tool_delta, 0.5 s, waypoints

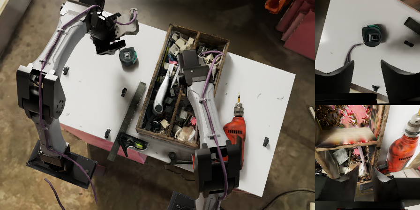R 135 1022 216, 27 96 -2, 93 -26 -26, 28. L -155 1004 449, 46 89 6, 14 0 -99, 60. Camera 1112, 0 97 23, 100 0 0

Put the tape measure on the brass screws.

R494494534500499499499 L509512562499500500525
